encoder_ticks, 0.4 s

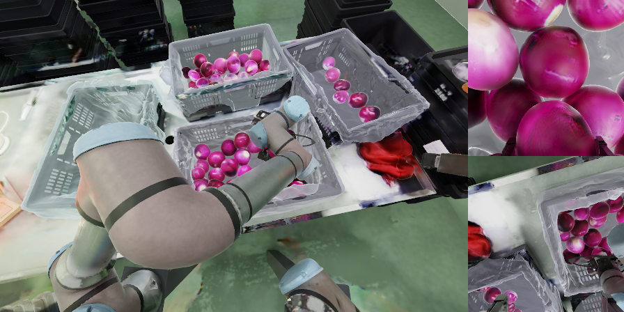R joints 45 -126 111 -93 -70 -41, 374 -365 558, 47 3 -88, 1 100 4, 88. L joints 42 -40 74 -124 -75 -76, 651 -117 111, 20 18 -96, -49 87 6, 74. Camera 256 -14 835, 36 5 -93, 7 -100 -3
2556,615,3308,985,1256,1587,88,2524,1591,2895,636,1198,1178,74

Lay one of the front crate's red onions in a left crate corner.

2556,615,3308,985,1256,1587,88,2511,1497,2891,737,1198,1165,33
